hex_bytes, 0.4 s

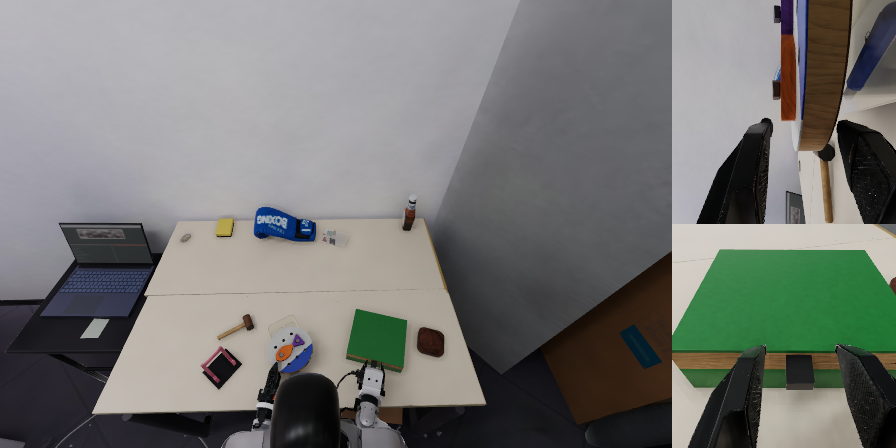R 118 947 292, 23 31 92, 97 -2 -23, 40. L -184 955 284, 11 1 99, 0 100 -1, 36. Camera 1023, 0 73 69, 100 0 0

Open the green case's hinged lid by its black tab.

80B7FA8058008008008148107F080C81B8127F38E9
